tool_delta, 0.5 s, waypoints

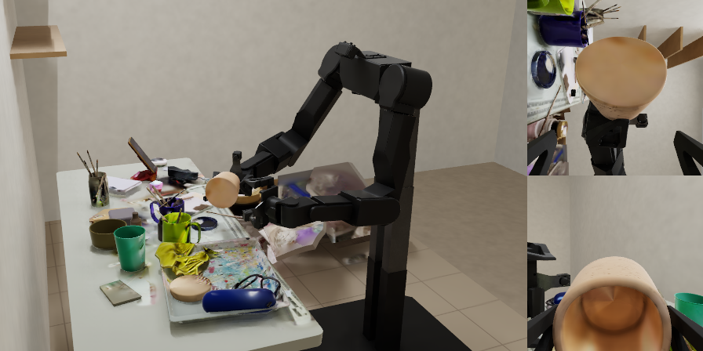R -112 652 1710, -21 -34 -92, -97 -1 23, 84. L -44 662 1629, -71 -1 70, -1 -100 -3, 99. Camera 833, 0 34 94, 100 0 0

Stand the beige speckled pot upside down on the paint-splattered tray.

R492493499499499501459 L502502503499500500500
